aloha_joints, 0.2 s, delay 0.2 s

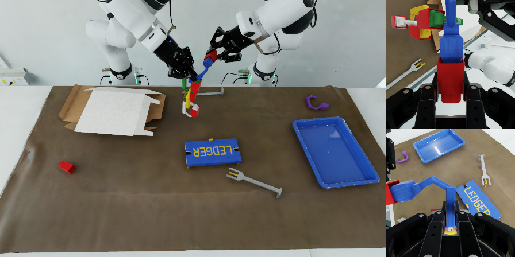R joints -20 -29 43 -126 65 123 -66, 434 -18 331, 20 68 -70, 91 -40 -13, 14. L joints -22 -23 -8 -123 -48 103 4, 342 49 352, -20 -67 -71, -24 -67 70, 31. Camera 1041 -46 876, -58 3 -82, 2 100 2
[-0.388, -0.404, -0.138, -2.142, -0.840, 1.797, 0.062, 0.36, -0.351, -0.504, 0.757, -2.200, 1.132, 2.145, -1.146, 0.16]

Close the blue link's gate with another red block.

[-0.383, -0.317, -0.140, -2.062, -0.834, 1.803, 0.069, 0.00, -0.350, -0.503, 0.756, -2.199, 1.131, 2.146, -1.144, 0.00]
